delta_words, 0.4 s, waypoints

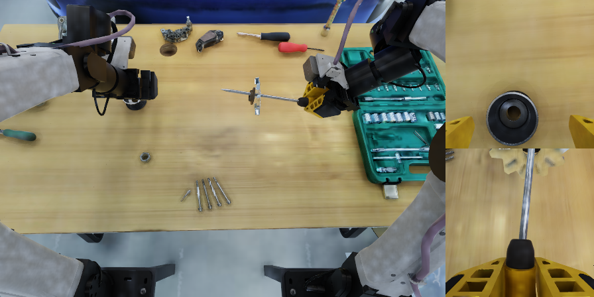R 194 452 305, -66 75 -1, -2 -1 100, 22. L -215 487 370, 4 87 50, 100 -3 -3, 81. Camera 550, 1 92 40, 100 -1 0

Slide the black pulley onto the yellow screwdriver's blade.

R right 0 tipaway 0 close 22 L left 17 down 26 away 1 ccw 2 tipleft 2 open 1
